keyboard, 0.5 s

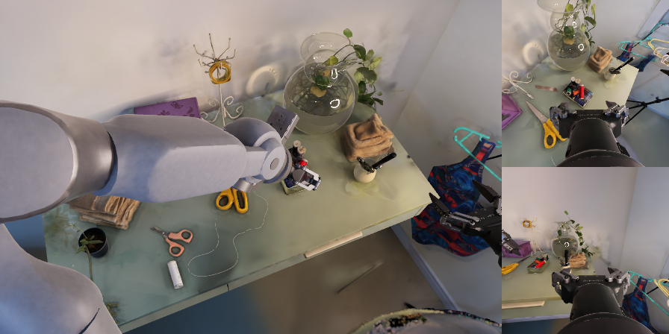R 425 717 395, -29 26 92, 95 0 30, 102. L 98 726 437, 34 85 40, 82 -6 -57, 102. Camera 846, 0 85 53, 100 0 0

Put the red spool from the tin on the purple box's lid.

L> a9 f5 w4 q2 j3
